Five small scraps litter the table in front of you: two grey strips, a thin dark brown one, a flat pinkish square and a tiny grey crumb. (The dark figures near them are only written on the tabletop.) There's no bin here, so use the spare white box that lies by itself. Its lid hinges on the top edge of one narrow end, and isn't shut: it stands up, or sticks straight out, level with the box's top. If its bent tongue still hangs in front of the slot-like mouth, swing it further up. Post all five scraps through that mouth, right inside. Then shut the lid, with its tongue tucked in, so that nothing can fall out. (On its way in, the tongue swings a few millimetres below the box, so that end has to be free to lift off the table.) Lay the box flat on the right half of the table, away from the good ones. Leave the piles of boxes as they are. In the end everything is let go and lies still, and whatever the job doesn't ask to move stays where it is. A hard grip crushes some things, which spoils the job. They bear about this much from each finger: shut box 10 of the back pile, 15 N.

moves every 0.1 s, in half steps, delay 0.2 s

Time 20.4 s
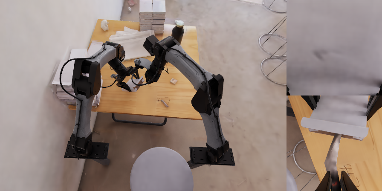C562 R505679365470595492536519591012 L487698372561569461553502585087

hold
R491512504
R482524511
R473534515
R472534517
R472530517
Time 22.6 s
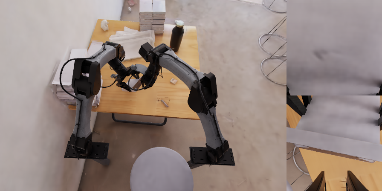C562 R502689365471595491537520591025 L487699372560569461553502585087

R584496499514526503500
R587504502514530503500
R591508505519534506500
R586502499516530503500
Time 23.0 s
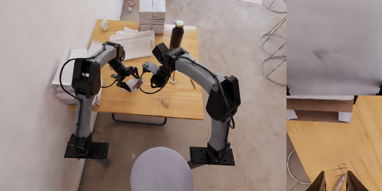C562 R512686365464593505546513588025 L487699372560569461553502585087

R589500500516532503500
R591504505519536506500
R584508499513532505500
R587508500515532505500
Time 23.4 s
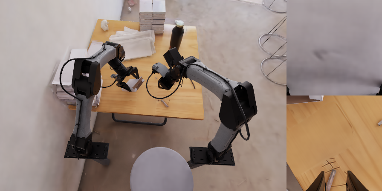C562 R522688367461590519557507582025 L487698372561569461553502585087

R591510503519534506500
R584510497514530503500
R586510498515532505500
R589514500519536508500
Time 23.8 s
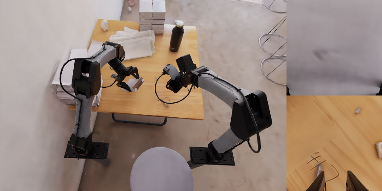C562 R534691368461586533569504572025 L487698372561569461553502585087

R582514495513532505500
R585516493513532505500
R590516498517534505500
R581516492513530505500
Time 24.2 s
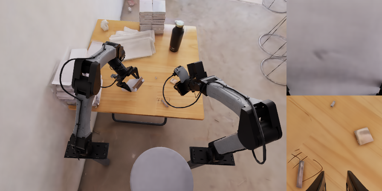C562 R544693369463581546579501561025 L487698372561569461553502585087

R583518493513532505500
R588518496517534507500
R579518492513530505500
R581520489513532506500
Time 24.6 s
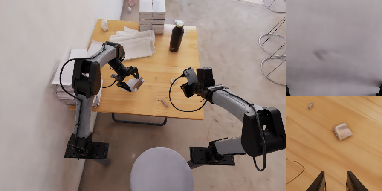C562 R553695370466575557586500551025 L487698372561569461553502585087

R587520492517534507500
R577520490511530506500
R570530495511532506500
R568532504515532507500
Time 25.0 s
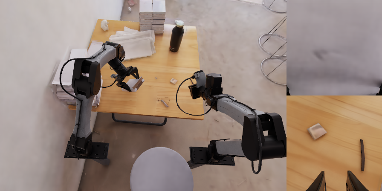C562 R565697372473566570593499536025 L487698372561569461553502585087

R560540497507528505500
R542556493495520503500
R524548502494512501500
R521546508494510499500
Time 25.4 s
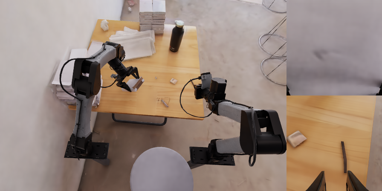C562 R574700375481557580597501523025 L487698372561569461553502585087

R521536508496510499500
R520522512500508498500
R520514512500508498500
R520510514502508498500
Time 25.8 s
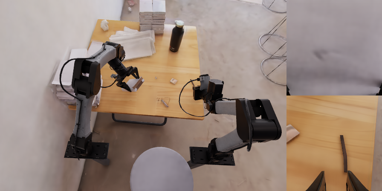C562 R574707376481560578598502522025 L487698372561569461553502585087

R519502518505508497500
R519502518505508497500
R519502516505508497500
R518498511504508499500
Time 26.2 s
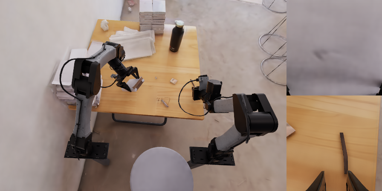C562 R574711378481561577598502522025 L487698372561569461553502585087

R519494508502508498500
R519490508504506499500
R519490508505506497500
R517492505503506496500
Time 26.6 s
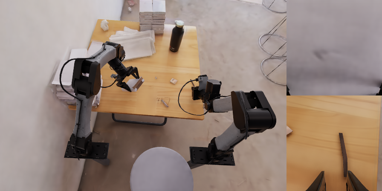C562 R574712379482560577598503521025 L487698372561569461553502585087

R517492505502506498500
R515492505502506498500
R512492502
R506494501
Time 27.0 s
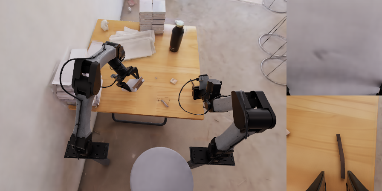C562 R575712380483560578598502520025 L487698372561569461553502585087

R504494501
R502492500
R500494500
R500494500
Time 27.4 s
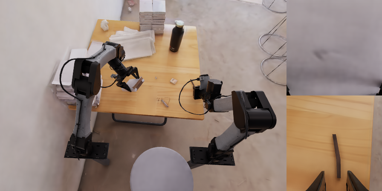C562 R577712380484560578598502518025 L487698372561569461553502585087

R500494500
hold
hold
hold
hold
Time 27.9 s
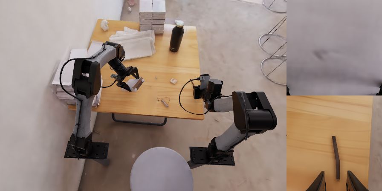C562 R577711380485560579598501518025 L487698372561569461553502585087

hold
R500520512
R502540523
R501552529
R498558522494500501500
R495540515
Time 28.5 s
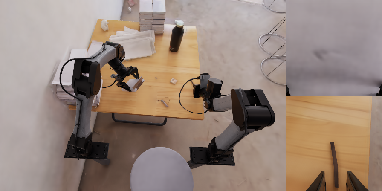C562 R577712383485558580598501518025 L487698372561569461553502585087

R494528511
R495522503
R496520501
R496518499
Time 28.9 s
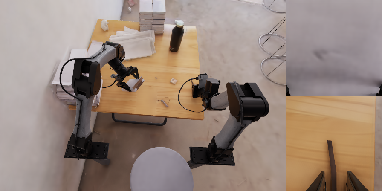C562 R577716386485558580598501518025 L487698372561569461553502585087

R496518499
R496518499
R496518499
R498516498496500499474
R499514496496500499474
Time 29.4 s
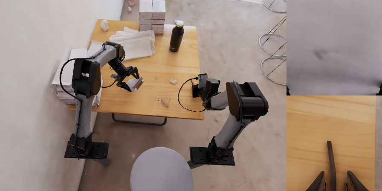C562 R577717386485558580598501518025 L487698372561569461553502585087

R499514494496500499494
R499514494496500499495
R499496492500500500495
R499480492504500501495
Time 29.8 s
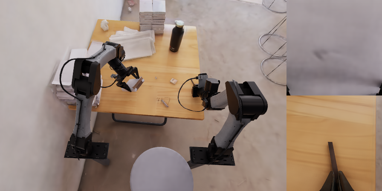C562 R577717387485558580598501518006 L487698372561569461553502585087

R473448473
R448416452
R422398447501490496495
R419398457498482491495
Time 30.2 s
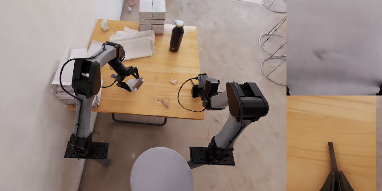C562 R575715384485560579598501518006 L487698372561569461553502585087

R422416469492478486495
R423412490498476487495
R433414502504478491495
R432420496502476490495
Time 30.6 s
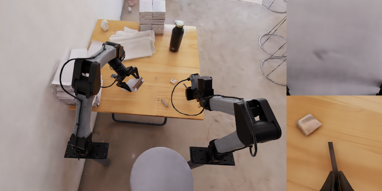C562 R562707374481571568596499528006 L487698372561569461553502585087

R428422491498474487495
R430424493502474490495
R428418495502474490495
R425424488498472489495
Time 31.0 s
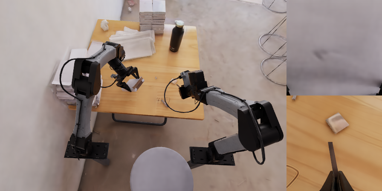C562 R551700370479579557592496540006 L487698372561569461553502585087

R428430493499474492495
R426438492498474491495
R428446485490472488495
R430448485492474490495
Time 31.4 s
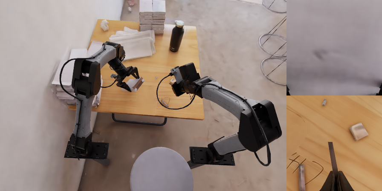C562 R540692367477584549586494551006 L487698372561569461553502585087

R425444488493472493495
R422444482492472490495
R426448484493472493495
R424446484493472495495
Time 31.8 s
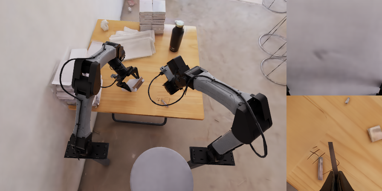C562 R530686363479591535578494562006 L487698372561569461553502585087

R426448480489472494495
R424450480491472494495
R445464488496478501495
R450474495497482504495
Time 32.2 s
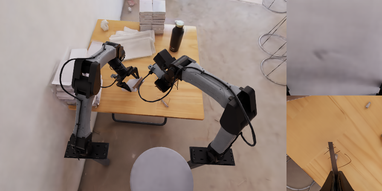C562 R520680360483596524569494572006 L487698372561569461553502585087

R454482498496484501495
R446486496495484503495
R450488493497486504495
R459484492497486504495
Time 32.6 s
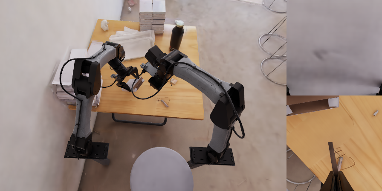C562 R513678360485597520565494576006 L487698372561569461553502585087

R465482492497488506495
R467484494499488506495
R469490494499490506495
R470492495499490506495
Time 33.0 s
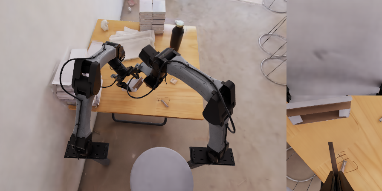C562 R509678360486597518562495578006 L487698372561569461553502585087

R472494495499490506495
R479492494499492506495
R481488490499492506495
R483486491499492508495
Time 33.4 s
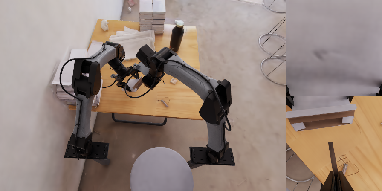C562 R506679361486598517562495579006 L487698372561569461553502585087

R483484491501492508495
R484486489501492508495
R484486489501492506495
R487486492501492506495
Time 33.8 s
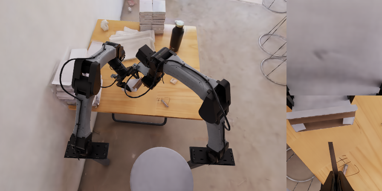C562 R506679361486598517561495579006 L487698372561569461553502585087

R491486496501494506495
R494486499
R498486502
R500488502
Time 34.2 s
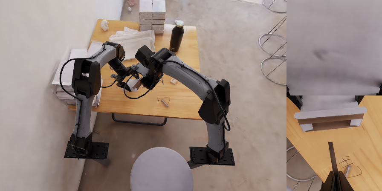C562 R504679360484598515559497581006 L487698372561569461553502585087

R500488502
R502490502
R502492500
R502492500
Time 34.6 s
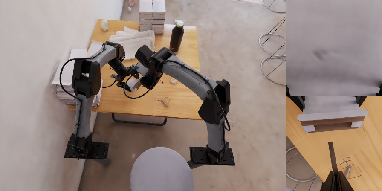C562 R504679360483597515558497581006 L487698372561569461553502585087

R504492501
R502494500
hold
hold
hold
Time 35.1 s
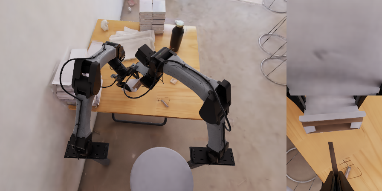C562 R504678360483597516558497581006 L487698372561569461553502585087

R493506505
R486510508
R488512508
R487524506
R485534505495502495495
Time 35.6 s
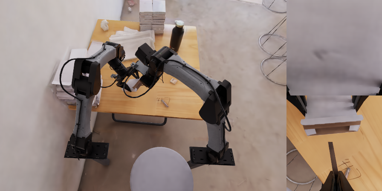C562 R503676361481597518558497581006 L487698372561569461553502585087

R487536506495502495495
R489540504493502495495
R489542502493500493495
R489542502493502493495
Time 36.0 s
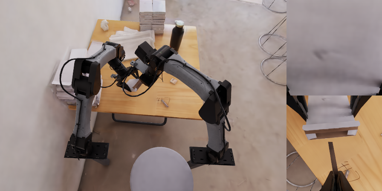C562 R502674362480596519558496581006 L487698372561569461553502585087

R490542500493502493495
R490540500493502493495
R490540500493502493495
R487544502493502493495
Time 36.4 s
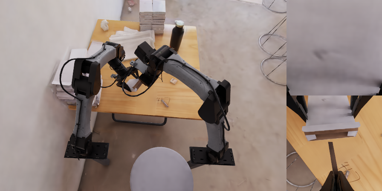C562 R502675362480596519558496581006 L487698372561569461553502585087

R485548503493502493495
R487544504493502495495
R487534506
R489526506
